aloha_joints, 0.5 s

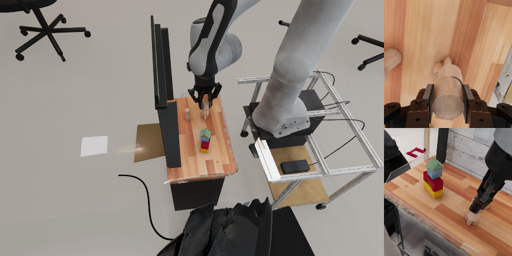R joints -37 -3 19 -172 36 159 -18, 251 -85 79, -4 21 -98, -99 -17 0, 27. Camera 396 537 819, -8 -57 -82, -99 14 1
[-0.653, -0.056, 0.333, -3.003, 0.629, 2.780, -0.310, 0.31]

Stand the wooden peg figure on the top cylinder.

[-0.654, -0.075, 0.335, -3.011, 0.620, 2.772, -0.299, 0.76]
